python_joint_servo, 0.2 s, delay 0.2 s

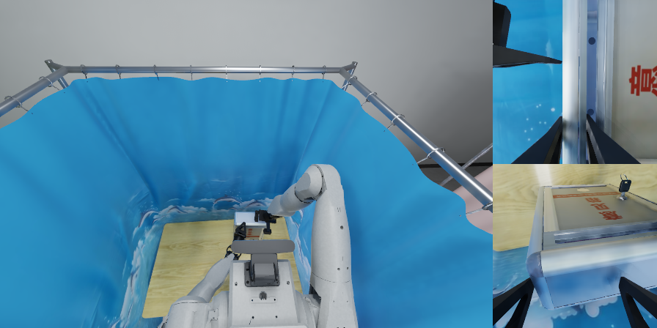R joints 51 -179 -11 113 -7 1 -4, 523 -78 337, 25 26 -93, -1 96 27, 90. L joints -10 28 -35 -116 -78 21 2, 490 36 326, 94 -34 -1, 1 6 -100, 24. Camera -42 67 1440, 69 -4 -72, -2 -100 3
right.servo_j([0.881, -3.117, -0.194, 1.980, -0.121, 0.009, -0.075])
right.gripper.move(0.090)
left.servo_j([-0.173, 0.482, -0.608, -2.020, -1.362, 0.366, 0.041])
left.gripper.move(0.024)

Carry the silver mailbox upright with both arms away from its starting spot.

right.servo_j([0.907, -3.168, -0.317, 1.958, -0.314, -0.039, 0.025])
right.gripper.move(0.089)
left.servo_j([-0.205, 0.625, -0.495, -2.038, -1.183, 0.160, -0.092])
left.gripper.move(0.000)
